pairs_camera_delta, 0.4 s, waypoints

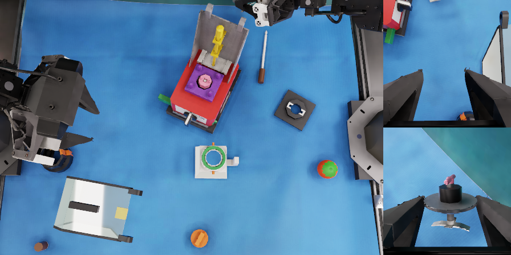R 119 -288 741, -78 -26 58, 57 -68 47, 48. L -162 -5 534, 50 26 83, -19 96 -19, 39. Camera 790, 1 -22 -97

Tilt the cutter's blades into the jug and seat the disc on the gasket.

R: position x=+23 y=+12 z=-52 rotation rx=+0.7 ry=-3.5 rz=-2.8 grip=-42 | L: position x=+51 y=+5 z=-18 rotation rx=+0.9 ry=+3.4 rz=+4.1 grip=-1
